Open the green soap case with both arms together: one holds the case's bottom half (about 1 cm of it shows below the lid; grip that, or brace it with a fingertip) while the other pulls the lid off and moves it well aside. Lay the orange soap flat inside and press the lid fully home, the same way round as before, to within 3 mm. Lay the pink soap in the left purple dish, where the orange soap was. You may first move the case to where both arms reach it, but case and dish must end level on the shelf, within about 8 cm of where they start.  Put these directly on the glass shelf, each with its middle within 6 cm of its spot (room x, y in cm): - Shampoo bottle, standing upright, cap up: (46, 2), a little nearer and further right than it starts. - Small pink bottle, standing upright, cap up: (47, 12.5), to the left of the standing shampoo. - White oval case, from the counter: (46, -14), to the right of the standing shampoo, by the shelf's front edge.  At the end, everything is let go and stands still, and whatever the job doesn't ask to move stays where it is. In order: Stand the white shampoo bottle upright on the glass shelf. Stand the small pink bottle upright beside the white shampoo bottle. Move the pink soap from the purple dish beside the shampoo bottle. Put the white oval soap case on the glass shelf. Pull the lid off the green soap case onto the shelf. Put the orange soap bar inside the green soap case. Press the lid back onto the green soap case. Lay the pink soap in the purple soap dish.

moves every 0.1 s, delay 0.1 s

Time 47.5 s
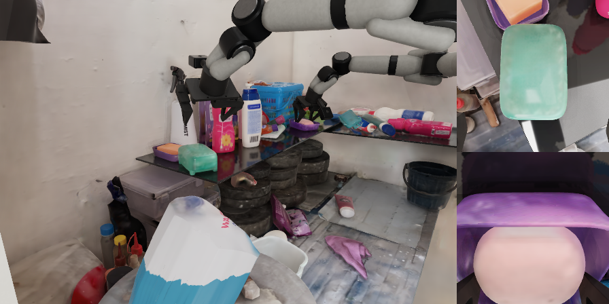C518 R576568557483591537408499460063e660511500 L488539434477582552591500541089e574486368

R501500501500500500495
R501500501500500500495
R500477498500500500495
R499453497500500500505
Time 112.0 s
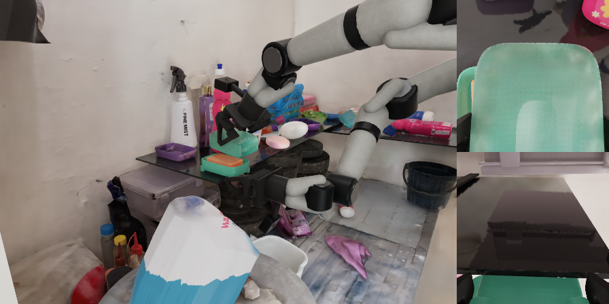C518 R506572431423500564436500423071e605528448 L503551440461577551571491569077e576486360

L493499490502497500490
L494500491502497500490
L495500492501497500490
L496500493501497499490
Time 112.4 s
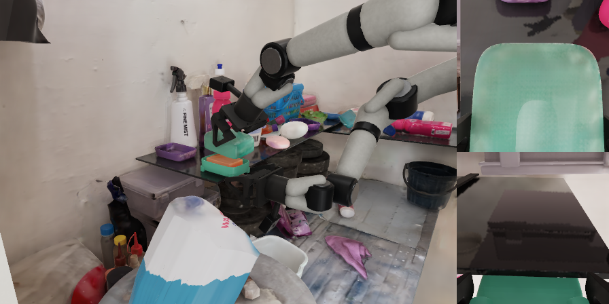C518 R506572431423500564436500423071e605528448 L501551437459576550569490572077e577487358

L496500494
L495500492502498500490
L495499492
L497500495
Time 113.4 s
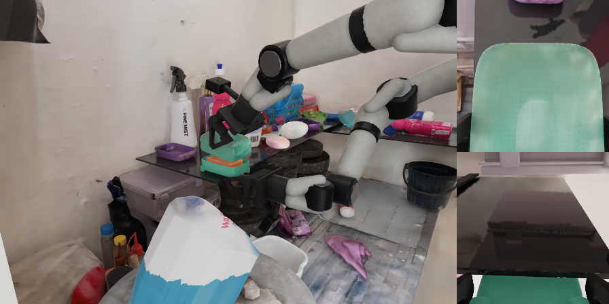C518 R506572431423500564436500423071e605528448 L499553435458575551567488573077e577487356

L500521499
L500512500
L500504500
L501500503
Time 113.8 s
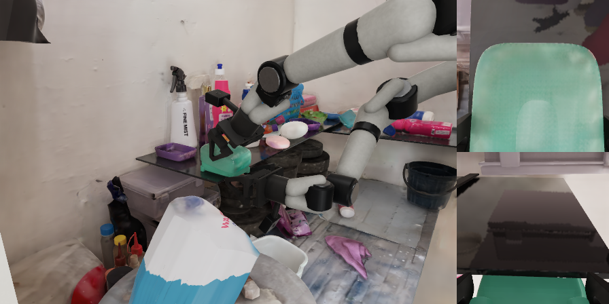C518 R506572431423500564436500423071e605528448 L499558434458575551567488573077e575489356

L501500506
L500500508
L500500509
L500501509
L500501509
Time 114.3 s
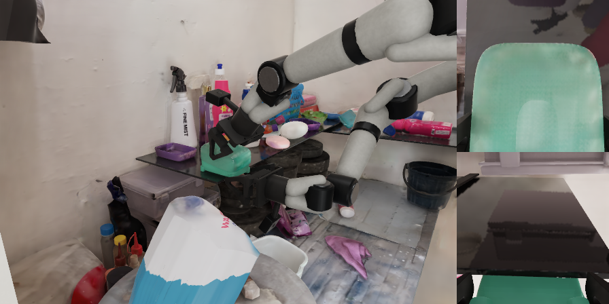C518 R506572431423500564436500423071e605528448 L499558436458575551567488573077e575489357

L501503507e494506502
L502505507e494506501
L501506505
L502506504
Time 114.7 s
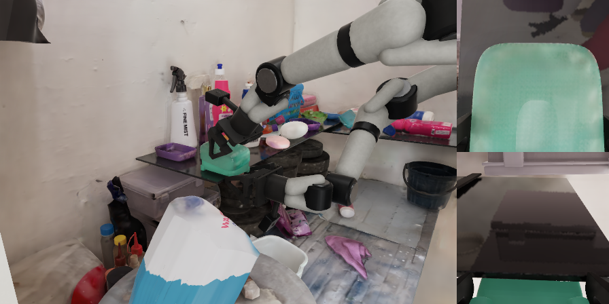C518 R506572432424500565435500424071e605528449 L498558438458575551567488574077e573490358

L501507504498500499490
L501508504496500499490
L502509504495500499490
L503509503496500499490
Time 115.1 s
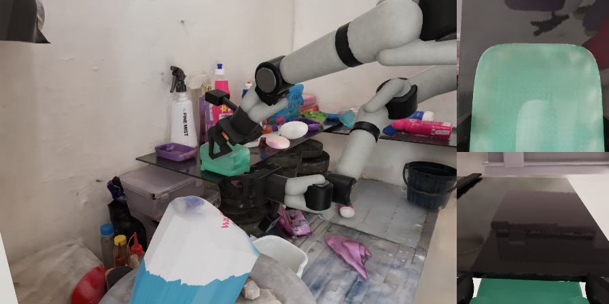C518 R506572432424500565435500424071e605528449 L498558438457576548566490574077e573490359

L503509503496500499490
R500500498 L502508502495500499490
L502508501495500499490
L501507501496500499490
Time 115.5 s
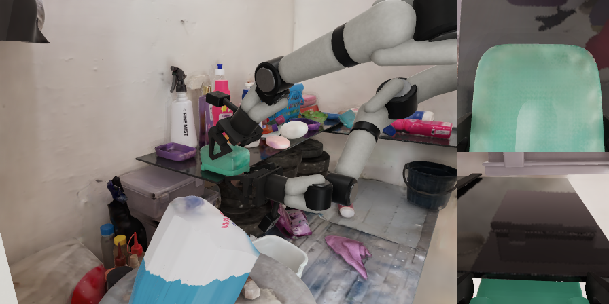C518 R506572432424500565435500424071e605528449 L498560438456578544566494575077e572490361

L501507500496500499490
L501507500495500499490
L501506499495500499490
L501506499495500499490
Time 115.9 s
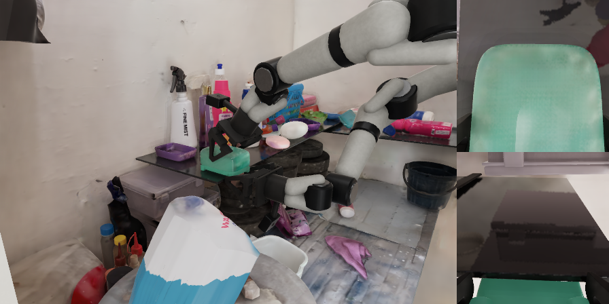C518 R506572432424500565435500424071e605528448 L498561439457581540566498575077e572490363

L501505499497500499490
L501504499
L500504499
L500504500
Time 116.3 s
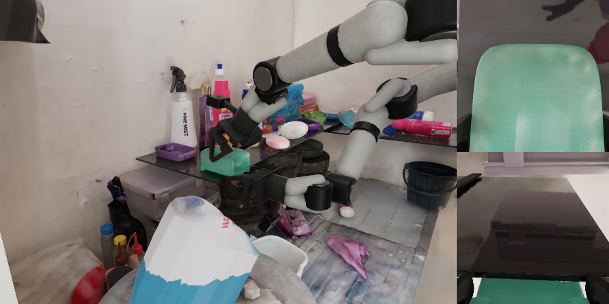C518 R506572432424500565435500424071e605528448 L499562438457582539566499575077e571490364

L500504499
L500504499
L501504499
L501503499
L500503500
L500504499
L501503500
L500503499
L501504499
L500505499
L500507499
L501508498499499499490
L501510497
L501512497
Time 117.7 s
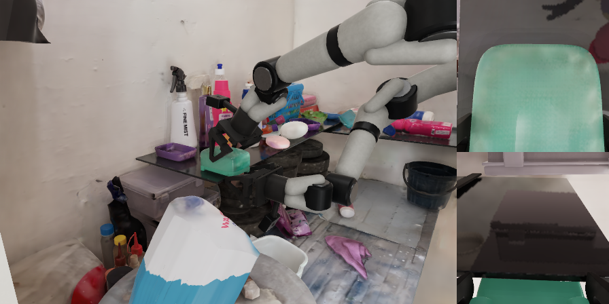C518 R506572432424500565435500424071e605528448 L498562438457582538566500575077e571491365

L500513497499498499490
R500500500500500500520 L500513497
R500500500500500500520 L501512497
R500500502500501500513 L501509496
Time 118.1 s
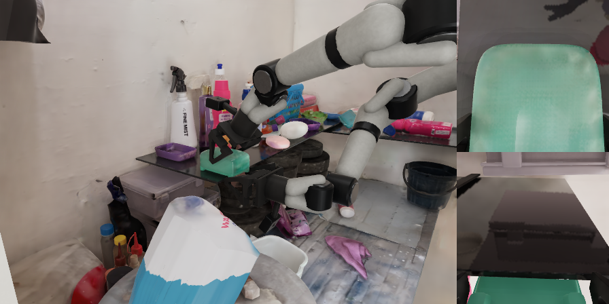C518 R507572430423501564436500423088e605528448 L498563439456581538564499576077e571491365

R499499509 L502508496
R499499508 L502509496
R499499506 L502509496
R499499505 L502508496
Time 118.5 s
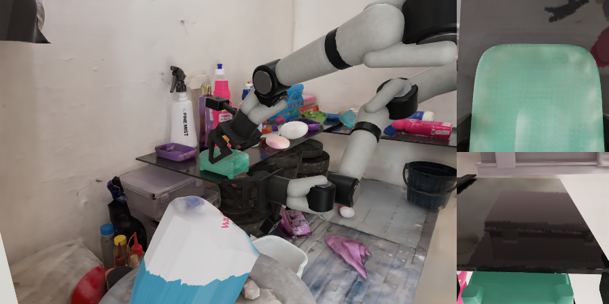C518 R506572430423501564436500423089e605528448 L498563439456581538564499576077e571491365

R500500503 L502507496
R500500502 L502505496
R510500493500497500500 L496505498499501499490
R518500485500494500500 L493505500e499500510
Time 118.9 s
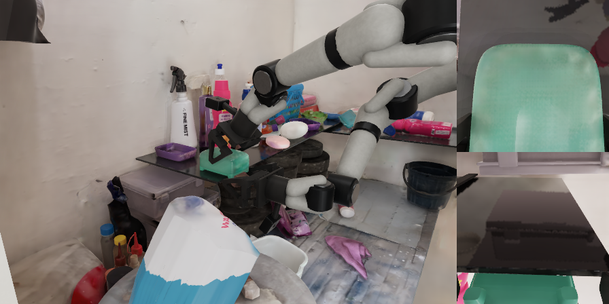C518 R507572430423501564436500423089e605527448 L497563439455581538565500576077e571491366

R516500485500494501500 L494506501e499500510
R514500489501495501500 L497505502499502498490
R514501492501496500500 L497505502499502498490
R513502491501496500500 L498505502
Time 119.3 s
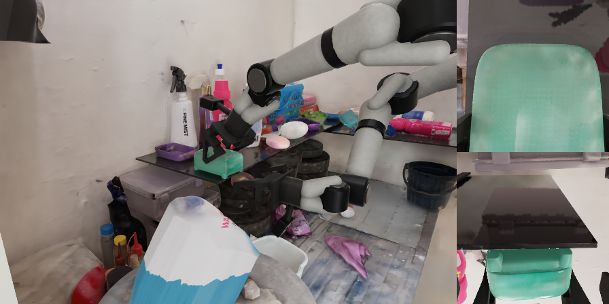C518 R513571424419501558442499419089e606525450 L494563439456581538566500576077e570491368

R510502492501496500500 L500505503
R509502495501497500500 L500505502
R507502497 L501505502
R504502498 L500505502499502498490
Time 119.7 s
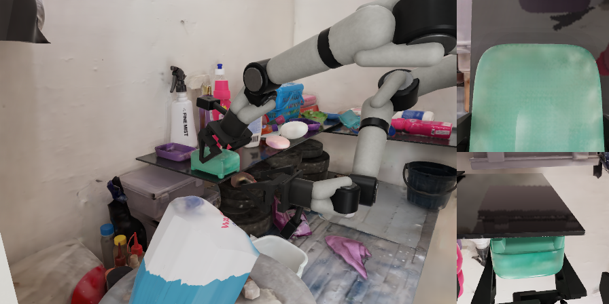C518 R516571422417500555445499417089e606523450 L492563440456581538565500576077e570492370

R503502499 L499505503499503498490
R503502499 L498505504
R503502499 L498505503
R502502499 L500505503
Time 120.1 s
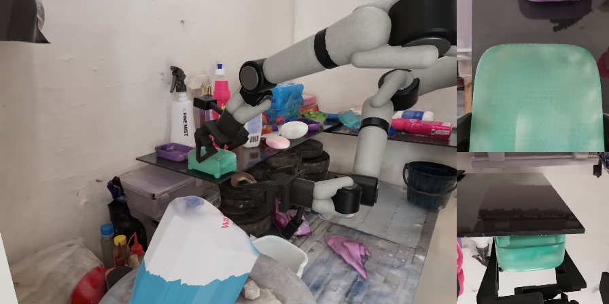C518 R516571422417500555445499417089e606523450 L490563441457581539567500574077e569492371

R502502500 L502505502
R502502499 L503505501
L503505500
L503505500
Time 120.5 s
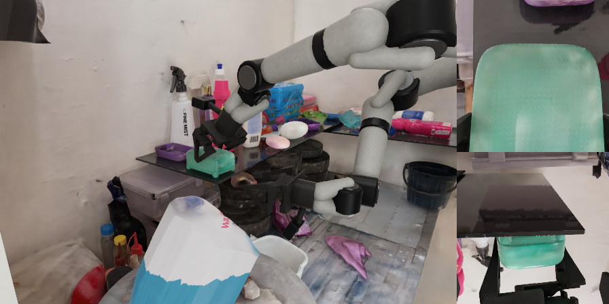C518 R517572422417500555445499417089e606523451 L489563441457581539567500574077e569493372

L503505500
L504505500
L504505501
L503505500
L503504500
L503504500
L503504500
L503505500
L503504501
L503502500
L503500500
L503500500500501499514
L503501500500501499513
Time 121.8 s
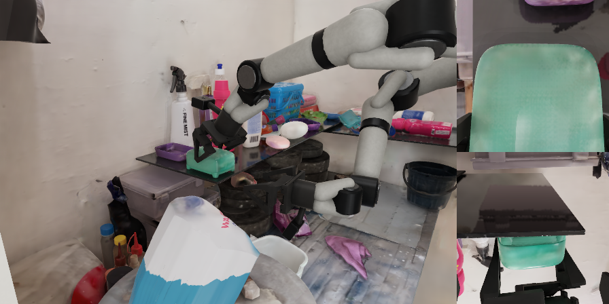C518 R517572422417500555445499417089e606523451 L490563441457582539567500574078e569493372

L503500501500501499511
L499494501
L498490502
L498491502
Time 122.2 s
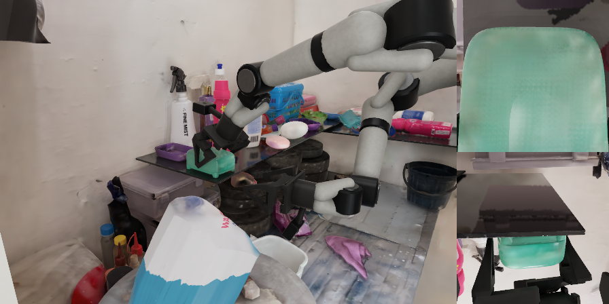C518 R517572422417500555445499417089e606523451 L491565441459583538568499574088e569493372

L499494502
L504476498
L509456494
L519458502503503503500
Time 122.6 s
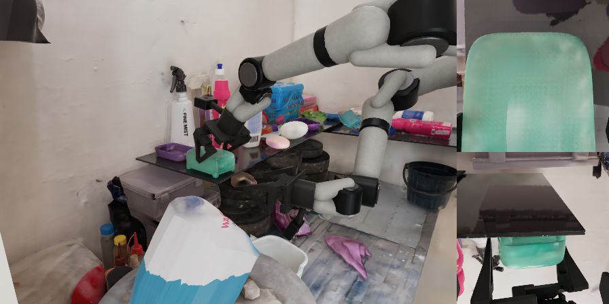C518 R517572422417500555445499417089e606523451 L493558440460584537569501573088e571491371

L525471513506505504500
L528486517506505503500
L526494516505505503500
L526495517506505504500
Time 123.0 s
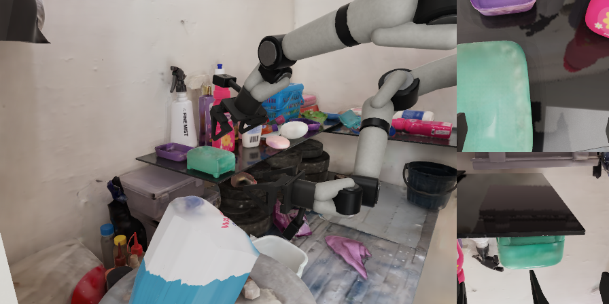C518 R517572422417500555445499417089e606523451 L504550447460578547575499566088e576486365

L526496518506505504500
L527497519506506504500
L527497519507506504500
L527497518506506504500
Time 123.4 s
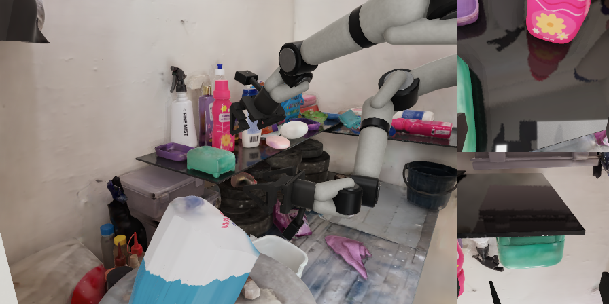C518 R517572422417500555445500417089e606523451 L516549455461571558581497558088e578484362

L527497518505506505493
L526497519506506505493
L527498519506506505500
L526498519506505504500
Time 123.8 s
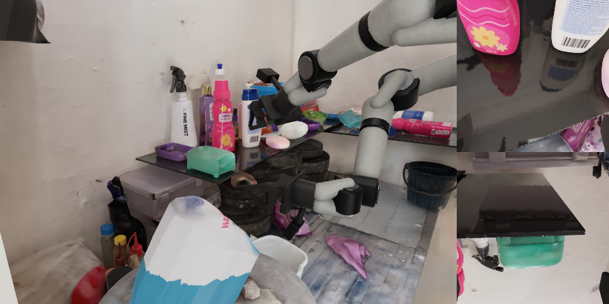C518 R517572422417500555445500417089e606523451 L528548464463564568587497550082e579483361

L527497520506506504500
L525498518505506505500
L517500511503504503500
L514500510502503502500
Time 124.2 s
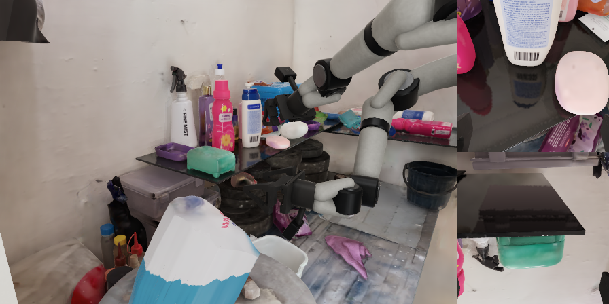C518 R517572422417500555445500417089e606523451 L538547470466557575590498543082e579483362

L512499510503502502500e505494508
L514500510502503502500e506494509
L514500509502503502500
L511497508503502501500
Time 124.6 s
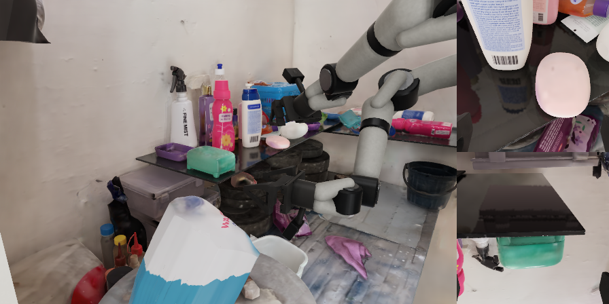C518 R517572422417500555445500417089e606523451 L542547474467553578592499540082e580482364

L508499506
L505500504501501501500
L505499505e505495506
L506499505501501501500e506494507
